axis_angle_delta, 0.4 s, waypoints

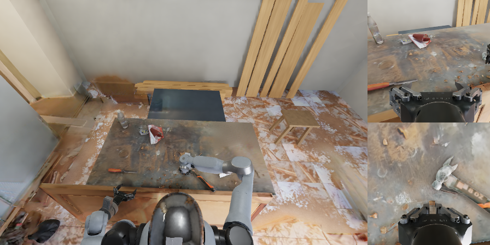R 466 -21 23, 12 1 -99, -19 -98 -4, 14. L 307 341 177, 81 -21 -55, -27 -96 -3, 102. Camera -52 -9 1251, 66 0 -75, 3 -100 2

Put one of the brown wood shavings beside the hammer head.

right position: 0.0 0.0 -0.9; rotation: -0.66 0.75 -0.08 0.6; gripper: 0.7
